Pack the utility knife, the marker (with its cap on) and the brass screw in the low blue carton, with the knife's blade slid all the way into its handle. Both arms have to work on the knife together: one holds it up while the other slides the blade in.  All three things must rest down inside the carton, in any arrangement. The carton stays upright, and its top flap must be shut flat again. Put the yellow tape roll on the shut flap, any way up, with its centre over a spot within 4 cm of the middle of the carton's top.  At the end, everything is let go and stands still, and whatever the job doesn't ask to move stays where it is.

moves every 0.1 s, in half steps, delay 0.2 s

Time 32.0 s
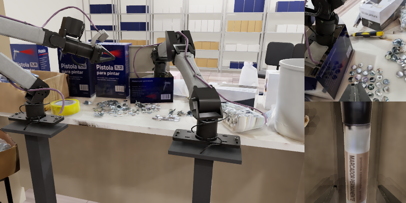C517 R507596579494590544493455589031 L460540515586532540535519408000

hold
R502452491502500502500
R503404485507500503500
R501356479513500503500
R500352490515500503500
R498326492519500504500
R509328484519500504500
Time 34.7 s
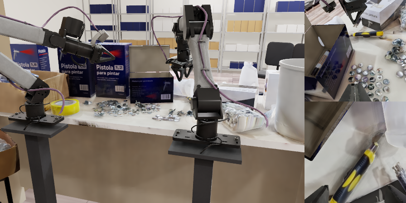C517 R538572552505598521577483562048 L460540515586532540535519408000

R528510471493552516500
R523508476495546513500
R518506480494540512500
R510496490498528509500
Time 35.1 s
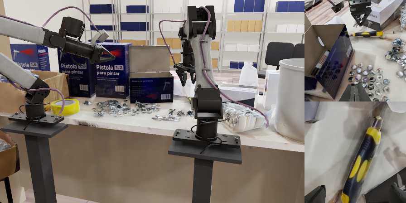C517 R544578547503599513591492542051 L460540515586532540535519408000

R506496492499524506505
R506500490497520507505
R508504488497520505500
R510504490497520505500
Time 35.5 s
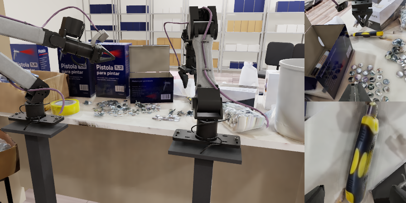C517 R545580546501599512595495531056 L460540515586532540535519408000

R510508490495518505500
R510506492497518505500
R508508492495516505500
R506508490497512503500
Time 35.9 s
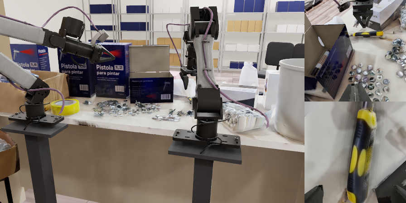C517 R547581545499599511597498522056 L460540515586532540535519408000

R503504493496508501500
R501502494496506501500
R501498496
R501498496
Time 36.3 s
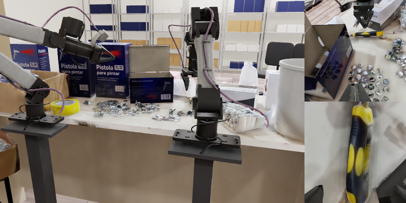C517 R547582545499600510598499520056 L460540515586532540535519408000

R501496496
R501496496
R502496498
R500496500
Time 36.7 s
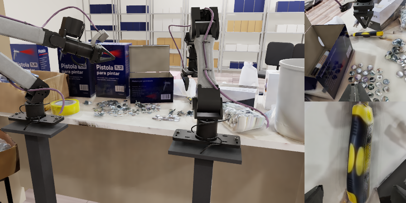C517 R547582544499600509598500518056 L460540515586532540535519408000

R500496502
R500496502
hold
hold
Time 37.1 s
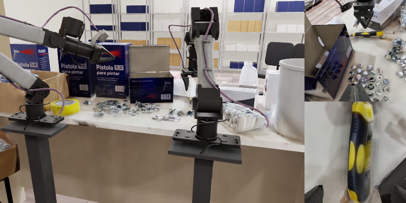C517 R547582544499600508598500518056 L460540515586532540535519408000

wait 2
R500520518513502495495
R500540537526504488495
R500560545531506485492
R502554555535506484495
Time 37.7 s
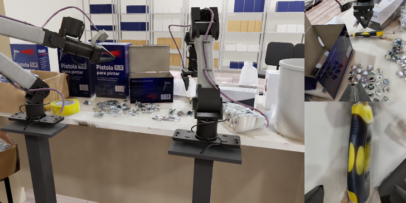C517 R548586545499599511599499517052 L460540515586532540535519408000

R501540557534504486500
R503538549526502490500
R504534534519502494500
R502534520511502495500
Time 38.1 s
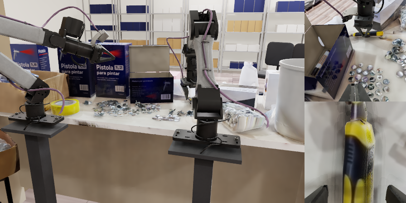C517 R548595549504598521599492514047 L460540515586532540535519408000

R500526510505500497495
R499516506505500495495
R501510504503500495492
R500508502503500495492
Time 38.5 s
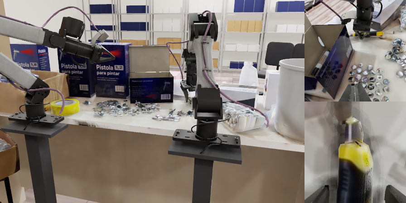C517 R548598551505597524599492513043 L460540515586532540535519408000

R500508498501500496492
R500508498501500496492
R498506498502500498492
R498502500502500498492
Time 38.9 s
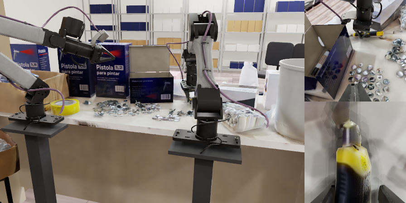C517 R548599552506597525599490513032 L460540515586532540535519408000

R488488484502500500492
R479474470502500500492
R472446459501496506495
R472418457499490513495
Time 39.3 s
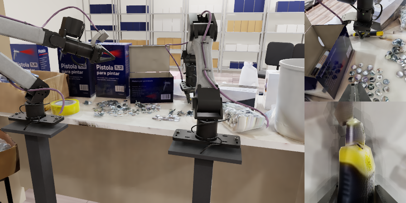C517 R548599551508596526598488513027 L460540515586532540535519408000

R479408472504490516506
R484386483508486519500
R482378484509482523500
R483380479507480523500
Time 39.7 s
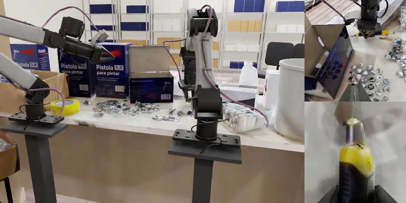C517 R544593545503597524598493516027 L460540515586532540535519408000

R472380476508478525500
R460376476510476528500
R449378473510476528500
R434390472511476530500 L513504505
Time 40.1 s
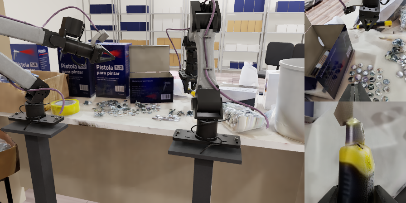C517 R541582541492597523597503523027 L460540515586532540535519408000

R421402469511474530500 L527508512
R410412465511474530500 L537510518
R426428472510478524500 L529498518
R425436468510480524500 L531490520505498493500
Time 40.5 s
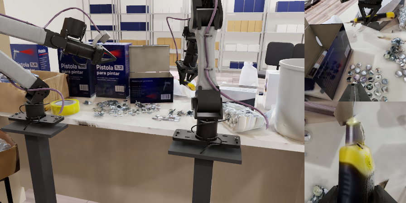C517 R533572537478595524594513532027 L463543516586535538534519408000

R422442464508480525500 L535476521508498488500
R411440459508480527500 L544482523506498488500
R426440470510482524500 L533480521506498490500
R424438470510484526500 L533478521506498488500
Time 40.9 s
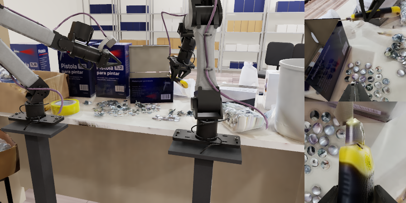C517 R522568532469592522589521540027 L468547518585537538533519408000

R422438470510486528500 L536476523508498488500
R417438467509484529500 L542482523506498488500
R424438474510486526500 L535482521504498491500
R434438480512488526500 L531478520504498491500
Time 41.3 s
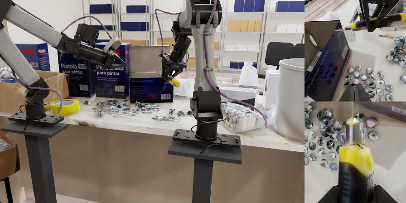C517 R511565528460590519584528547027 L473549520585536538533519408000

R445442482512490524500 L527474519506498490500
R449444481509490523500 L526480517504498491500
R451444482509490523500 L522486514504498491500
R458446485511492520500 L519486512503498493500
